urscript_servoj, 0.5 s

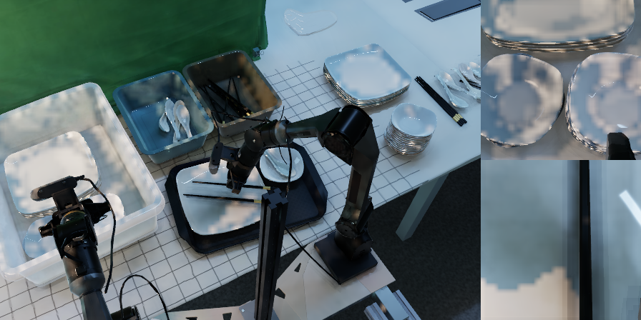R joints 30 96 -50 20 31 -41, 277 -94 53, 17 29 -94, 83 -56 -2, 4. L joints -2 43 -46 2 52 -3, 230 296 255, 71 0 -70, 1 -100 1, 29. Camera -410 213 1142, 55 -27 -79, -44 -90 0
servoj([0.5221, 1.6721, -0.8758, 0.3501, 0.5474, -0.7235]) # right
rq_move(244) # right
servoj([-0.0403, 0.7433, -0.8039, 0.0262, 0.8998, -0.0553]) # left
rq_move(181) # left

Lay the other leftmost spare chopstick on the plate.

servoj([0.5455, 1.7060, -0.8670, 0.3928, 0.4713, -0.7424]) # right
rq_move(255) # right
rq_move(179) # left
